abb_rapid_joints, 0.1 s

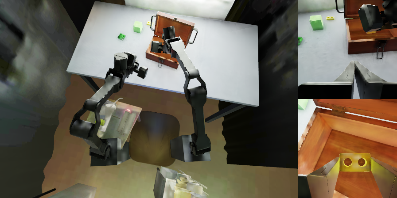R joints 13 140 122 -37 0 20, 595 -110 59, 56 13 -82, -6 -98 -20, 40. L joints -19 103 64 7 10 6, 472 56 130, 74 -43 -52, -50 -86 0, 0. Camera 1 8 902, 30 -1 -95, -4 -100 0
T_ROB_R: MoveAbsJ [13.2,140.0,121.6,-36.6,0.1,20.5], vmax, fine, tool0;
T_ROB_R: g_MoveTo 40.2;
T_ROB_L: MoveAbsJ [-19.3,103.0,63.8,7.4,9.7,5.7], vmax, fine, tool0;
T_ROB_L: g_MoveTo 0.0;

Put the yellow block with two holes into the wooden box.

T_ROB_R: MoveAbsJ [12.6,141.6,119.6,-32.6,-0.3,19.7], vmax, fine, tool0;
T_ROB_R: g_MoveTo 30.1;
